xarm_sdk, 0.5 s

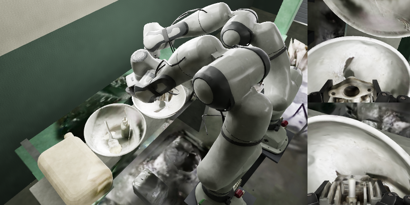R 596 -47 101, -31 29 -90, 23 -90 -37, 75. L 512 77 168, 9 -24 -97, 98 20 4, 65. Camera -53 671 1070, 44 -48 -76, -74 -67 0
right.set_servo_cartesian([596.1, -46.7, 101.2, -157.9, 12.6, 19.1])
right.set_gripper_position(725)
left.set_servo_cartesian([511.8, 76.7, 168.2, 177.4, 14.6, 101.0])
left.set_gripper_position(631)

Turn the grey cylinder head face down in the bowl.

right.set_servo_cartesian([592.0, -51.7, 142.4, -140.9, 8.9, 20.1])
right.set_gripper_position(338)
left.set_servo_cartesian([516.4, 51.5, 235.7, 161.4, 26.7, 85.5])
left.set_gripper_position(244)
